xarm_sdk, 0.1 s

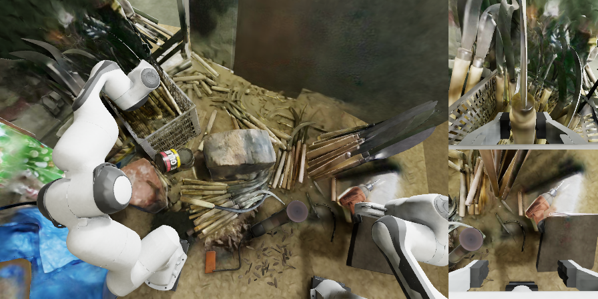R 337 -388 327, 3 0 -100, 0 -100 0, 78. L 648 703 374, 31 67 -67, 95 -23 20, 26. Camera 126 148 1159, 37 8 -92, 24 -97 1
right.set_servo_cartesian([336.7, -388.3, 327.3, 179.8, -1.8, 0.1])
right.set_gripper_position(850)
left.set_servo_cartesian([647.6, 702.8, 374.5, 163.4, -45.4, 88.2])
left.set_gripper_position(283)

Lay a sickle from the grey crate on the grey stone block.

left.set_servo_cartesian([617.9, 671.5, 446.8, 165.3, -46.1, 87.5])
left.set_gripper_position(0)
